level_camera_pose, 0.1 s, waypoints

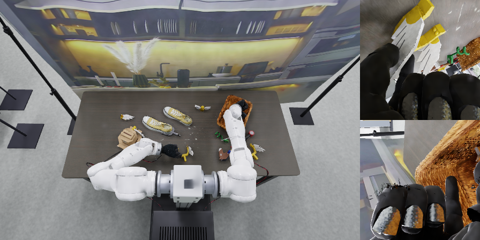R 486 1268 738, 41 90 -14, -38 3 -92, 29, tips 1 -137 203, 4 -169 195, 2 -128 109, 15 -127 98, 24 -125 89. L 2 1298 420, 28 95 -14, 94 -25 21, 11, tips -7 151 185, -2 162 181, -18 123 105, -6 123 92, 0 126 80. Camera 1347, 1 88 47, 100 -2 0
R621817434541590486462503408029t500500500i500500500m500500500r500500500l500500500 L500824355528595486594475521011t500500500i500500500m500500500r500500500l500500500

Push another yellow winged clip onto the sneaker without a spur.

R621812434541590486462503407031 L501821355528595487594475523000t503504497i502496497
